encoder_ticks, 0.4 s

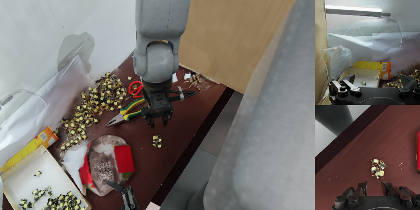R joints 47 77 -127 117 49 -17 -14, 263 -88 64, -9 9 -99, 76 65 -1, 30. L joints 124 -69 -30 -135 -7 -1 -8, 292 191 218, 94 -15 -31, -16 -99 -2, 89. Camera 122 195 842, 21 -40 -89, -89 -46 0
2578,2930,603,3379,2601,1851,1892,30,3463,1258,1711,509,1966,2040,1962,89

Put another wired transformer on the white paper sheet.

2531,2921,640,3365,2555,1859,1882,28,3463,1258,1711,509,1966,2040,1962,89
